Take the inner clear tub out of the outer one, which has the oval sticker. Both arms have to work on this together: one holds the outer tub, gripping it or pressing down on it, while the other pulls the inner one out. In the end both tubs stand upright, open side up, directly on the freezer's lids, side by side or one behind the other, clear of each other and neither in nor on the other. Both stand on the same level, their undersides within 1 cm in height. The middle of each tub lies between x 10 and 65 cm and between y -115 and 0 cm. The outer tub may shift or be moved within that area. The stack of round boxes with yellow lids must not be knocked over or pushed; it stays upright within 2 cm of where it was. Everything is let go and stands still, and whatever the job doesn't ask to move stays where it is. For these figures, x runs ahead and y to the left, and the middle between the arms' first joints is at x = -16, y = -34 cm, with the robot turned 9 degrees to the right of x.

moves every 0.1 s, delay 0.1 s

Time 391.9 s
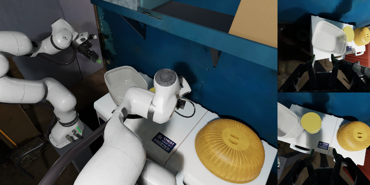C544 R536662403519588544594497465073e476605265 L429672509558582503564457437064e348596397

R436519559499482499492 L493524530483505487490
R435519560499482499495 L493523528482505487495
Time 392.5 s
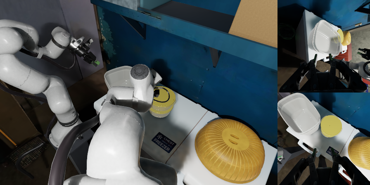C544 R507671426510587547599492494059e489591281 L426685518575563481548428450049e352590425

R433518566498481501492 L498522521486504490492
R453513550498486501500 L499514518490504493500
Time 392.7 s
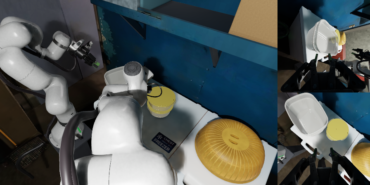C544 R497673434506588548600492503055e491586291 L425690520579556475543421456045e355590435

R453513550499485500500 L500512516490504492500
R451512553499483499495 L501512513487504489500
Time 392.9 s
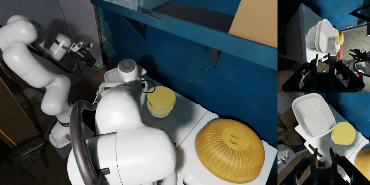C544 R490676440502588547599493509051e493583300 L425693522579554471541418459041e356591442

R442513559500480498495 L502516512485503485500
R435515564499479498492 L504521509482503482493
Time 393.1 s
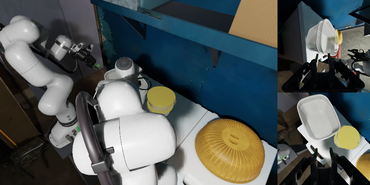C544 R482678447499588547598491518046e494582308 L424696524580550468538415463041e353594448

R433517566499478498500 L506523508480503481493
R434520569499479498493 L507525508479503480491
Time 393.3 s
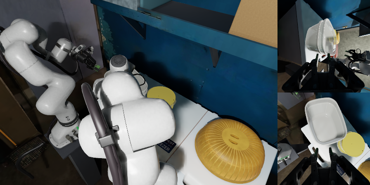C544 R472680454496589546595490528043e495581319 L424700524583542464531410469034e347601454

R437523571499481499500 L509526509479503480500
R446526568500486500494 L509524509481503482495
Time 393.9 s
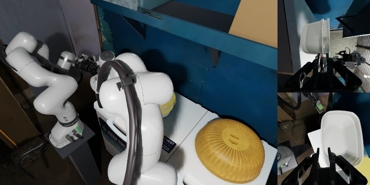C544 R452692475489590542587488547037e500588350 L427710525589514456511401490028e334624468

R484516533 L502509506491503493500
R490507524 L500505505494503495500
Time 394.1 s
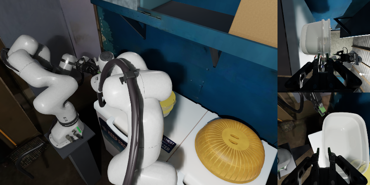C544 R449696480488590542587489549037e500591357 L428712525589508455506400495028e333630470

R494501516 L499502504496503497500
R497496511 L498500504498503498500
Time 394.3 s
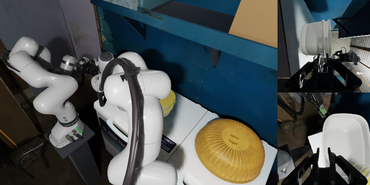C544 R447698483487590541587490549037e500593360 L429713526589505455504400497028e332633471

R499495508 L498499503498503499500
R500495506 L498499502498503500500
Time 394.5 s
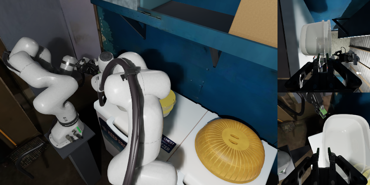C544 R446698483487590542587490549037e500594361 L429713526589504455503400497028e332634471

R500496506 L498500501498503500500
R500497504 L499501501499503500500
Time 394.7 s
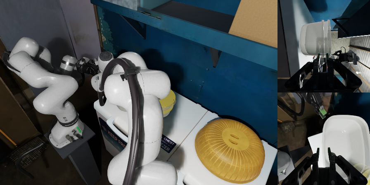C544 R447698484487590542587489549037e500594361 L428713526589504454504400498028e332634472

R500498503
hold
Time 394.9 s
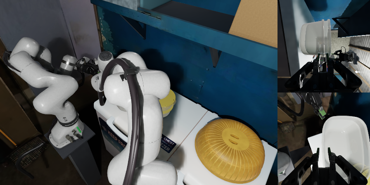C544 R446697485488590543587489548037e500594361 L428713526588504453504400498028e332634473

hold
hold
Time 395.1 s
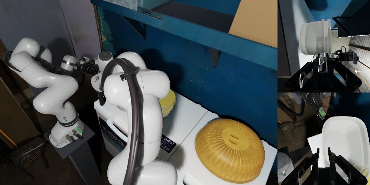C544 R447697485488589543587489548037e500594361 L428713526588504452503400498028e332635473

hold
hold
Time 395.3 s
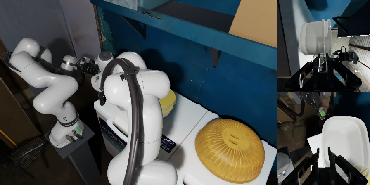C544 R447697485488589543587489548037e500594361 L428713526588503452503400499028e332635473

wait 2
R502506497 L507499495
R504513493500498501500 L514499490
R504518493 L519500487
R503521493 L523500486500499500500
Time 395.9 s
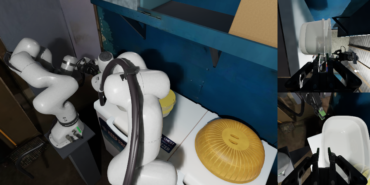C544 R447699484487589543587489548037e500594362 L430713524587502451502400499028e332635473

R504521495 L524501489
R503518496 L523501491
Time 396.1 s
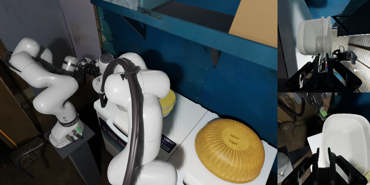C544 R447702484487590543587490549037e500595363 L432713522587502450502400500028e332635473

R502513496 L519501495501497500500
R500511496 L516500497502497500500
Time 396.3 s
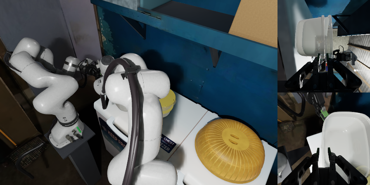C544 R448704484487590542586490549037e500596364 L434713521587502450502400500028e332635473

R500509495 L514500499502496500500
R500508495 L513500500502496500500
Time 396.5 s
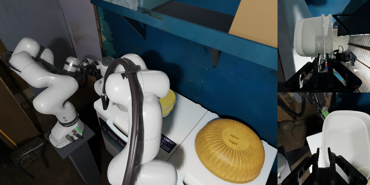C544 R447706484486590542586490550037e500597365 L435713520586502450502400500028e333635473

R501508495 L512500500501496500500
R501509496 L510500501501496500500
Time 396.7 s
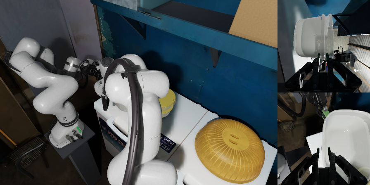C544 R447707484486590542586490550037e500597365 L436714520586502450503400500028e333635473

R502508496 L509500502501496500500
R501507496 L508500502502496500500
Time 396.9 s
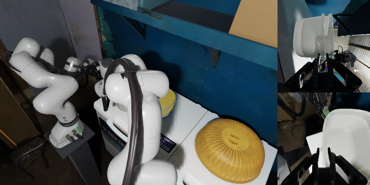C544 R447708484487590542586489550037e500597366 L436714520586502450503400500028e333635473

R501504496501500500464 L508499502502496500472
R501502496501500500464 L507499501501497499472
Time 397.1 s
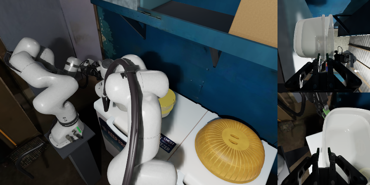C544 R447710484487589543586489550034e500598367 L437714520587503451503400500026e333635473

R501501495500500500466 L504498500501498499475
R501500495500500500477 L500499500501499500485
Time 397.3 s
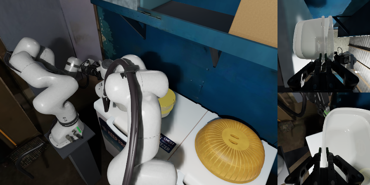C544 R447710484487589543586489550018e500598367 L438713520588503452503400499014e333635473

R501500495500500500488 L499501500501499500487
R500500495500500500488 L500501500501499500487
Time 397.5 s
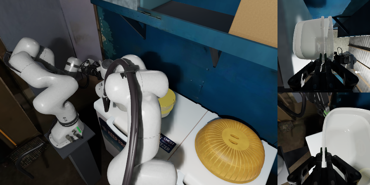C544 R447710484487589543586489549012e500598367 L438713520588502452502400499014e332635473

R501500495500500500488 L500501500500500500487
R501500495
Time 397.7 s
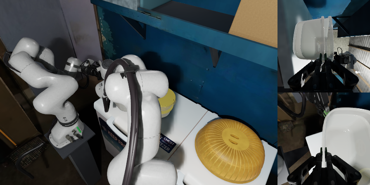C544 R447710484487589543586489550012e500598367 L438713520588502453502400499014e332635473

R501500495
R501500495
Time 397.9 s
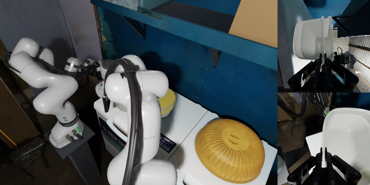C544 R447710484486589543586489550012e500598367 L438713520588502453502400499014e332635472

R501500495
R501500496
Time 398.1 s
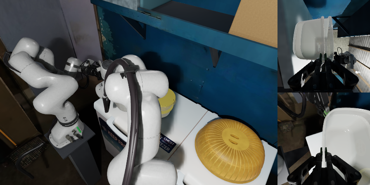C544 R447710484486589543586489550012e500598366 L438713520588502453502400499013e332635472

R500500497
R500500498 L500501502
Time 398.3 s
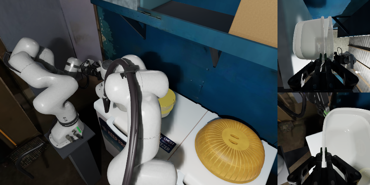C544 R448710484486589543586489550012e500597366 L438713520588502453502400499013e332635472

L499501503
L499501503
L499501503
L499501503
L499501503
L499501503
L499501503
L499501503
R498500495499498500490 L495501498500498501490
R496500491499496500490 L491501494500496501490
R493500484499493500490 L483501485500492501490
R490500478499489500490 L475500477501488501490
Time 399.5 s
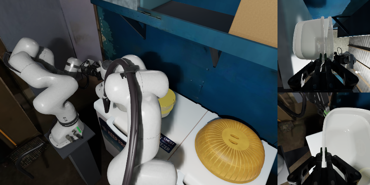C544 R447710483486589543586489550012e500597366 L437713519588502453501400499013e331634471

R489500474499486500490 L470500471501485501490
R489500472499484500490 L469500468501484502490
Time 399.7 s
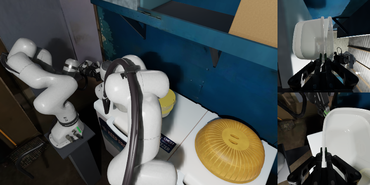C544 R445710480484589542583489555012e500596365 L434713515591501458501400500013e328633466

R490500471499484500490 L470500467501483502490
R492500471499484500490 L473500466501484503490
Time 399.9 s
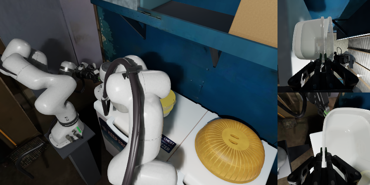C544 R443710476481589541579489561012e502595363 L429713511594500465500400500013e324630459

R495500475499487500490 L478500471501486503490
R497500479499489500490 L483500476501488503490
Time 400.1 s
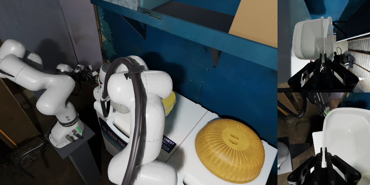C544 R442710474478589540576489565012e503595363 L426713508595500470500400500013e322628453

R500496486499492499490 L491500485501492503490
R503492492499495499490 L496500492501495503490
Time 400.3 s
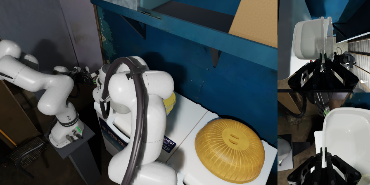C544 R441710470476589539572489569012e504594361 L423713503597500475500400500013e321626447

R504482496499497499490 L500500497501496503490
R504471498 L501500499501497503490
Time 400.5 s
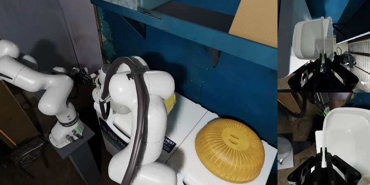C544 R441710469476589538572490569012e504594361 L423713502597500476500400500013e321625446

R504457499 L501500501501497503490
R503446500500498498490 L500500501501497503490
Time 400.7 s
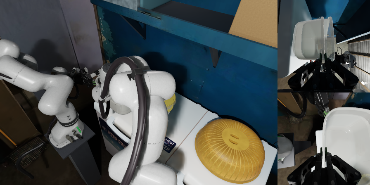C544 R441708469476590537572491569012e504593359 L423713502597500476500400500013e321625446

R503452501501498498490 L500500501501497503490
R503449502501498498490 L500500500501497502490
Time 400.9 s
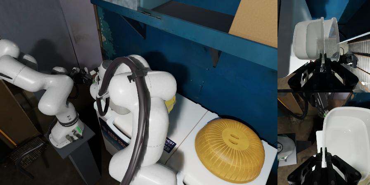C544 R441702469476590537572491569012e504591356 L423713503597501476501400500013e321624446

R502447504501497499490 L500500499501498502490
R503452505501497499490
